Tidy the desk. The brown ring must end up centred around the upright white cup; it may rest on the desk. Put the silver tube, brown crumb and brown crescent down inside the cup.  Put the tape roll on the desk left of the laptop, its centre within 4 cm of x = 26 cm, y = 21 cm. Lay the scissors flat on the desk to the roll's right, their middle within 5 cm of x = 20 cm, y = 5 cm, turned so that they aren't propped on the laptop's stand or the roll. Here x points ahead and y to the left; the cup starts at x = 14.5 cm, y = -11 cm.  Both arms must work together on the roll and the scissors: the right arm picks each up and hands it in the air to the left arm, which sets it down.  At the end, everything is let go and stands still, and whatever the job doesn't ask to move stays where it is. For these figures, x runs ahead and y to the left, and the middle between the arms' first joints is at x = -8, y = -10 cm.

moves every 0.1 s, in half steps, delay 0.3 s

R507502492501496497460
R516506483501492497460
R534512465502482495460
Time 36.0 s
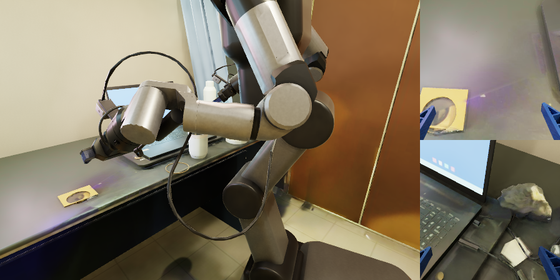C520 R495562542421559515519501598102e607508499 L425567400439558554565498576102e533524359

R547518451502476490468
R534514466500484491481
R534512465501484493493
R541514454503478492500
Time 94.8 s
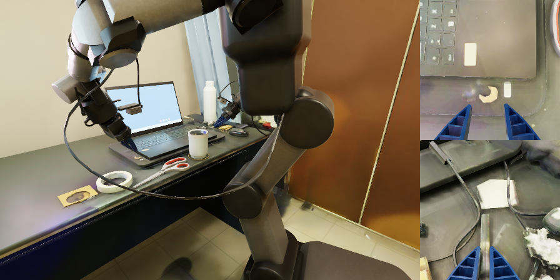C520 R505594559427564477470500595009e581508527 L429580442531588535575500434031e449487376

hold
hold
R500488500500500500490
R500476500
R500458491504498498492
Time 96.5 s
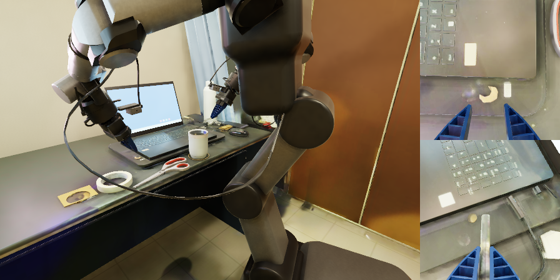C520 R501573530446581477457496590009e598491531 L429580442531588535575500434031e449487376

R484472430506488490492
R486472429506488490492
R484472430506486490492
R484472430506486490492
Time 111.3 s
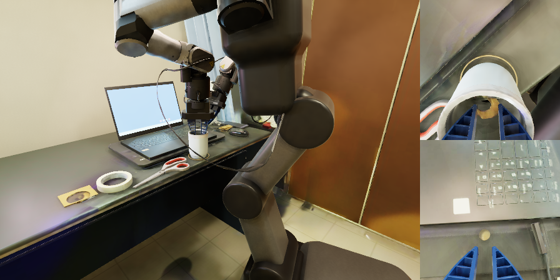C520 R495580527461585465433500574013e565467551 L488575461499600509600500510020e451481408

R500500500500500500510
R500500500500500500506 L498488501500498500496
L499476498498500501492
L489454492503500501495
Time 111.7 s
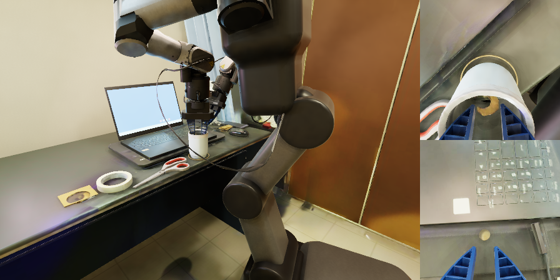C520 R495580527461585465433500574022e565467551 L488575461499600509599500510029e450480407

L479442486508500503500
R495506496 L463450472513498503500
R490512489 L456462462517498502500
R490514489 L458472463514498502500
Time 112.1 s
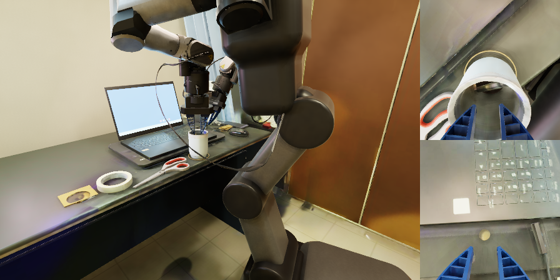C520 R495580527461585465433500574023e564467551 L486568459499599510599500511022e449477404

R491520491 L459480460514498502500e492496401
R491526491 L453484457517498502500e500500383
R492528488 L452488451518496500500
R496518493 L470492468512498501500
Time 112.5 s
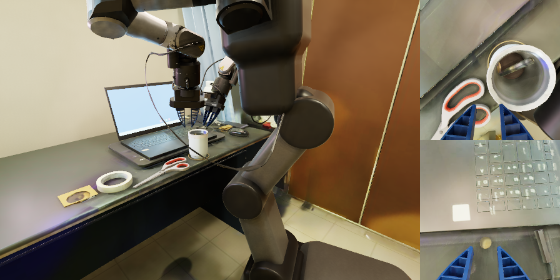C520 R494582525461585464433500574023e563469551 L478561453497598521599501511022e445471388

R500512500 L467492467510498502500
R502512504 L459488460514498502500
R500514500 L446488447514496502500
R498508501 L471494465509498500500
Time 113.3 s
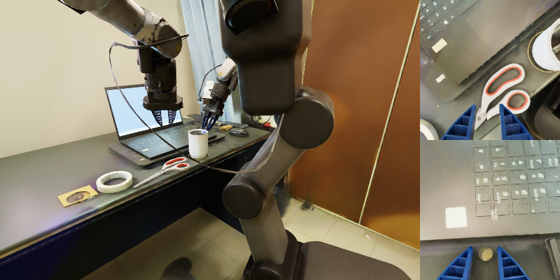C520 R492589524461585465433500574023e560474550 L461555437495591542599500512022e453462350

L472496472507496501500
L474494475510500502500
R500502500 L473496469507498501500
L478496475
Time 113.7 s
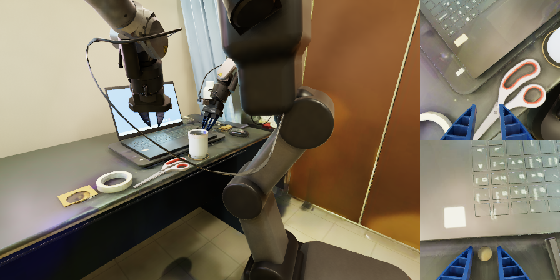C520 R492589523461585465433500574023e560474550 L453553431493587549599500515022e459458340

L482498482504498500500
L486496489
R502504499 L489500488503498501500
L491498491
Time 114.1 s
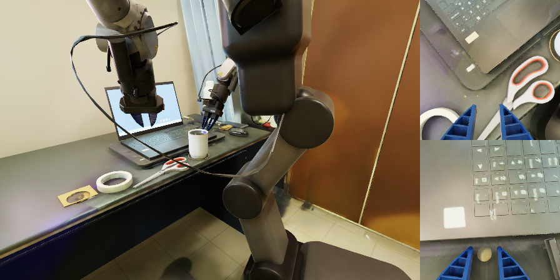C520 R492589523461585465433500574023e560474550 L449552426492584553599500515022e463454336

L492500488
L491498491503498501500
L490498494
L493500490502500499500
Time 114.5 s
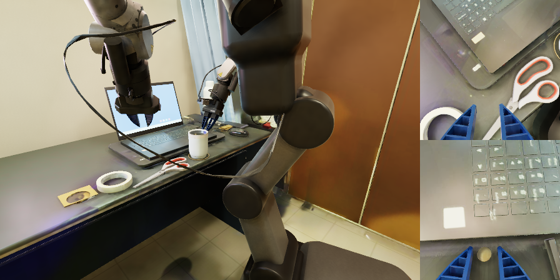C520 R492589524461585465433500574023e560474550 L446552424492583555599500515022e465453335

L495500494
L495500498
hold
hold
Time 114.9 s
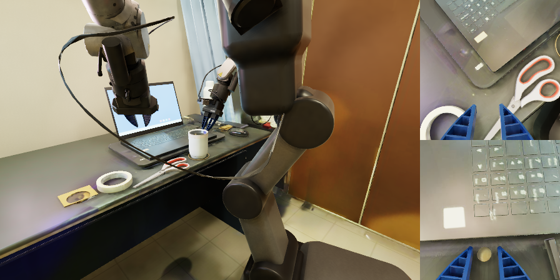C520 R492589524461585465433500574023e560474550 L445551423491582556599500515022e466452334

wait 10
R502504499500500500494
R502504499500500500494
R503502501500500500488
R503502501500500500489
R503502501500500500491
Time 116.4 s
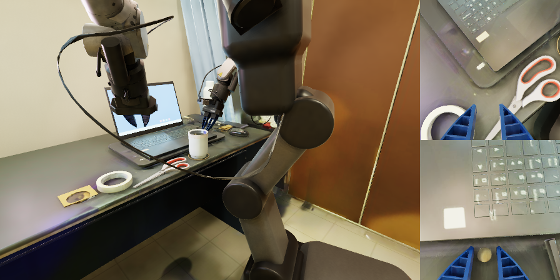C520 R492589523461585464433500574020e560475550 L445551422491582556599500516022e466452334

R503502501500500500493
R503502501502500499495
R503502501502500499495
R504502503500498500504
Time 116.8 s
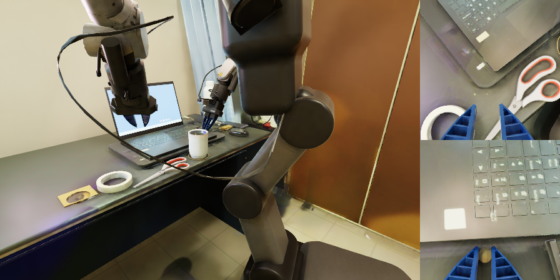C520 R492589523460585464433500574012e560475550 L445551422491582556599500516022e466452334

R504502503
R504502503
hold
hold
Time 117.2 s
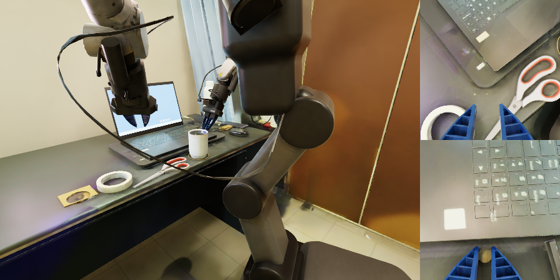C520 R492589523460585464433500574012e560475550 L445551422491582556599500516022e466452334

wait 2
R502492499
R502480499
R497462481503500496500
R491450464506500495500
R487448444508498494500
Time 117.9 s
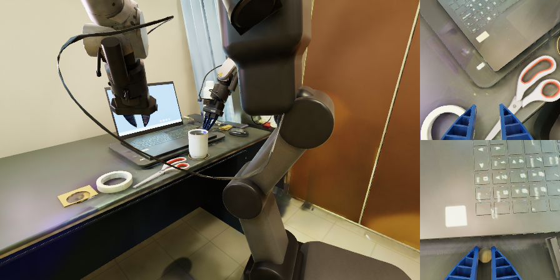C520 R493588523461585464433501574012e560473550 L445551422491582556599500516022e466452334

R488454437508498494500
R489460436508498494500
R488460425509498491500e493506499
R485460418509498491500e487520497
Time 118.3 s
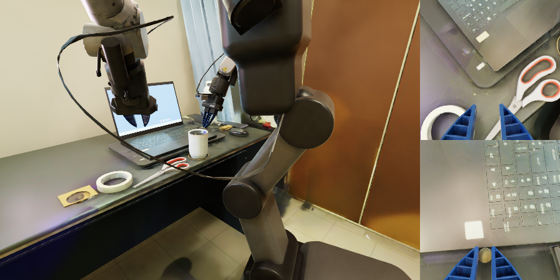C520 R492581517466589470435501576012e554464551 L445551422491582556599500516022e466452334

R480462418504500495500
R490470424505498493500
R488468425507498492500
R485466427507498492500
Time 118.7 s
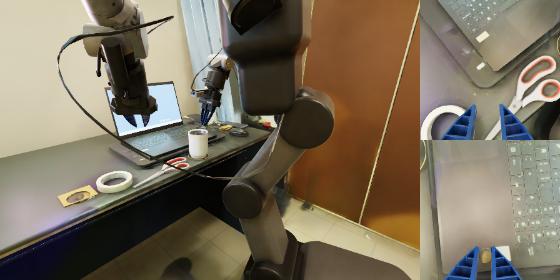C520 R491575505472593476436500576012e550464550 L445551422491582556599500516022e466452334

R484468425507498492500
R486470424507498492500
R488470425507496492500
R488476425507498492500
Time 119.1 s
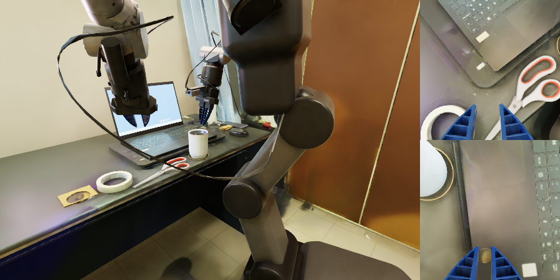C520 R490570490481597483437501578012e537467546 L445551422491582556599500516022e466452334

R487480426508498494500e429528449
R488484432506498495500e438524449
R491490453
R493494465502498499500
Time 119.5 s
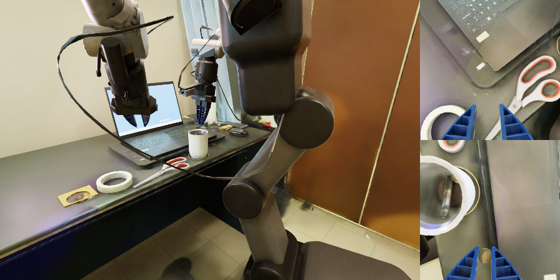C520 R489566478487599489437500578012e524470540 L445551422491582556599500516022e466452334

R494496467503500496500
R494494463503500496500
R492494471e466480468
R494494476e469474475
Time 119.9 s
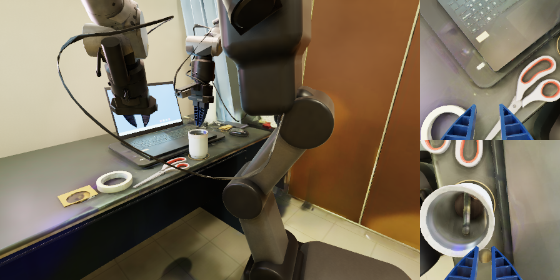C520 R488565469491599492437500578012e515473532 L445551422491582556599500516022e466452334

R497498486502498499500
R499498485
R497498486502498499500
R498498488e482484482
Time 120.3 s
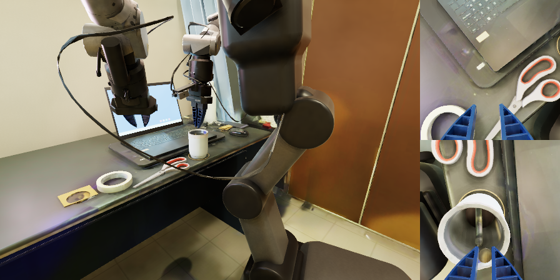C520 R488565464492599493437501578012e509471526 L445551422491582556599500516022e466452334

R498496488e482482482
R497496490502500499500
R498498492
R499498494
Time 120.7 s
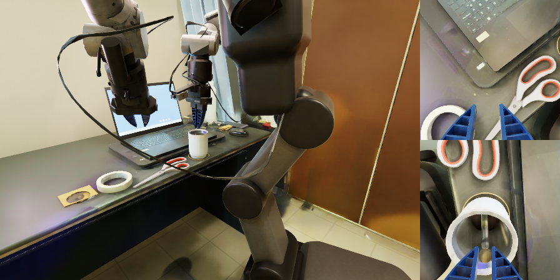C520 R487565461493600494437500578012e507470524 L445551422491582556599500516022e466452334

R499498498
R499496498
hold
hold
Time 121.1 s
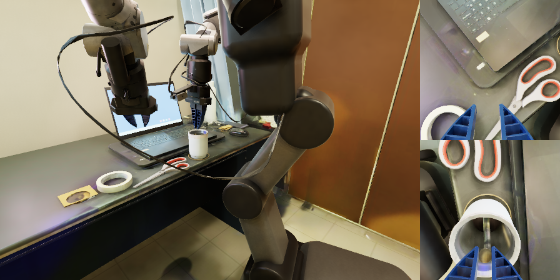C520 R487565460494600494437500578012e505470522 L445551422491582556599500516022e466452334

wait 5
R499510498
R499522498
R502536499
R502538499
R504534500
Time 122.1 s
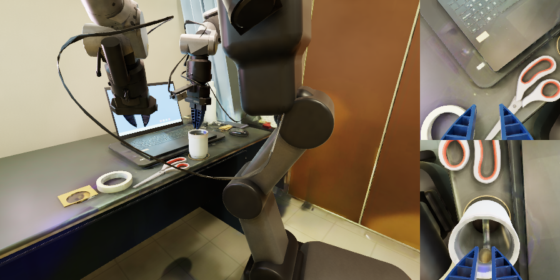C520 R487565460493600494437500578012e505470522 L445551422491582556599500516022e466452334

R504522498
R504518498
R500518500
R503518501
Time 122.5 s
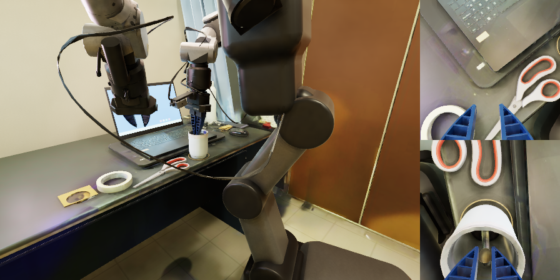C520 R487571460493600494437500578012e505474521 L445551422491582556599500516022e466452334

R502516499
R502516499
R502514499
R503512501
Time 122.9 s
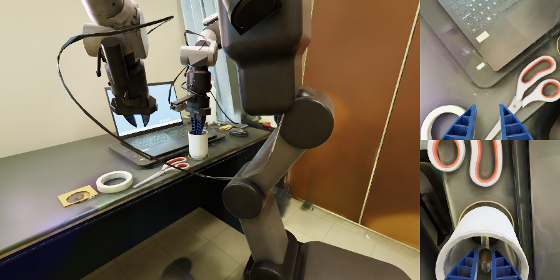C520 R487574460493600494437500578012e506475520 L445551422491582556599500516022e466452334

R502512499
R502510499
R502506499
R502504499
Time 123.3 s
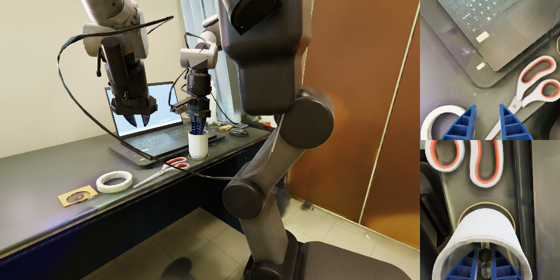C520 R487577460493600494437500578012e506477520 L445551422491582556599500516022e466452334

hold
hold
hold
hold
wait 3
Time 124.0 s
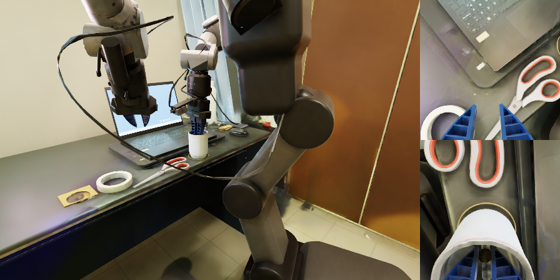C520 R487577460493600494437500578012e506477520 L445551422491582556599500516022e466452334

R500500500500500500514
hold
R500486500500500500496
R501474502500500500494
R499452503499498503500
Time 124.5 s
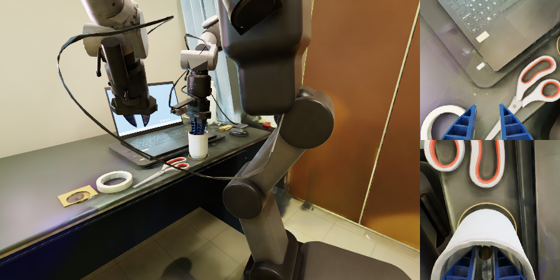C520 R487577460493600494437500578018e506477520 L445551422491582556599500516022e466452334

R500436504497498506500
R503434510490494512500
R508440516486490516500
R515454519481488519500
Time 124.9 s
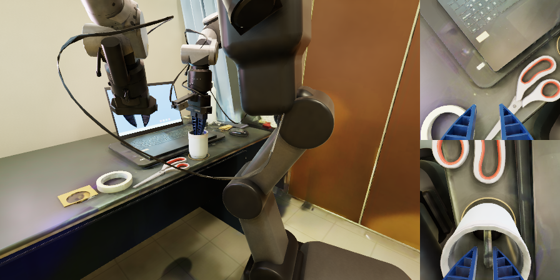C520 R488569460492599493436500577014e508473524 L445551422491582556599500516022e466452334

R520464521478486523500
R525474523479488520500
R527480522481488516500e597494562
R518486518488492511500e573498541
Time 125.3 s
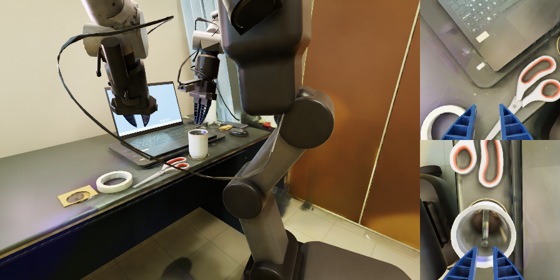C520 R489560463481596481430500572014e516467534 L445551422491582556599500516022e466452334

R513490511492498506500
R503494505496498505500
R501498502
hold
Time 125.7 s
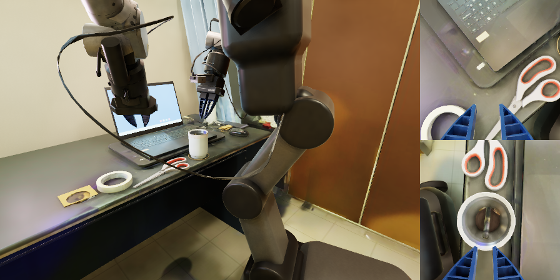C520 R493556466472591468425500566014e532465545 L445551422491582556599500516022e466452334

hold
hold
hold
hold
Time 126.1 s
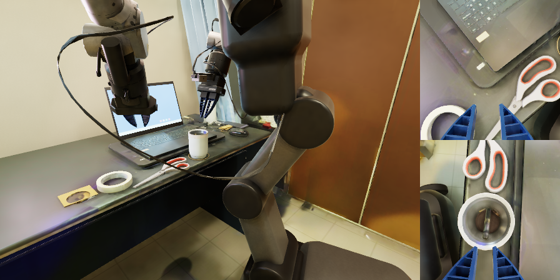C520 R493556467471590467424500565014e534465546 L445551422491582556599500516022e466452334

hold
hold
hold
hold
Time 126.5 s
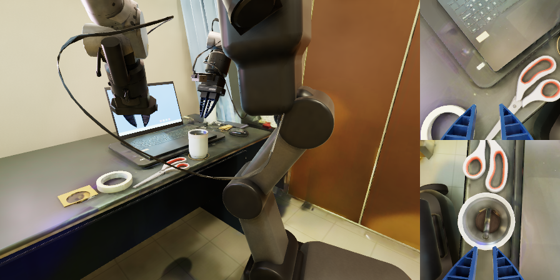C520 R493556467472590467424500565014e534465546 L445551422491582556599500516022e466452334

hold
hold
hold
hold
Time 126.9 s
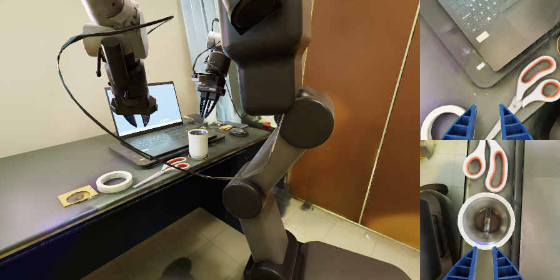C520 R493556467472590467424500565014e534465546 L445551422491582556599500516022e466452334

done
